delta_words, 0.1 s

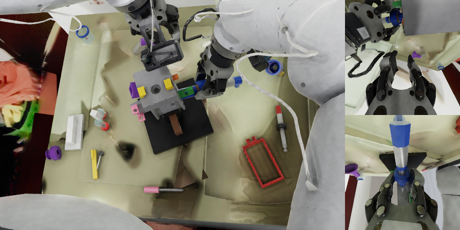R -111 770 340, -47 86 -20, 32 -4 -95, 38. L -166 650 408, 16 99 0, -97 16 -18, 24. Camera 847, -21 92 34, 97 23 0

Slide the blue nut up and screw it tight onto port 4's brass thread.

R close 38 L right 0 tipaway 0 open 1
